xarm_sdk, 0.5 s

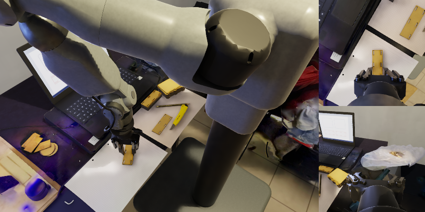R 294 -335 180, 78 21 -59, 26 -97 0, 89. L 241 254 16, 0 0 -100, -82 -57 0, 35. Camera -107 516 763, 41 -51 -75, -78 -62 0
right.set_servo_cartesian([294.0, -334.9, 180.2, -180.0, -53.8, 15.1])
right.set_gripper_position(850)
left.set_servo_cartesian([241.5, 254.1, 16.4, 179.9, 0.0, -55.2])
left.set_gripper_position(333)

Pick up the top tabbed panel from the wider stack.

left.set_servo_cartesian([242.7, 254.5, 15.1, 179.8, 0.1, -55.2])
left.set_gripper_position(449)
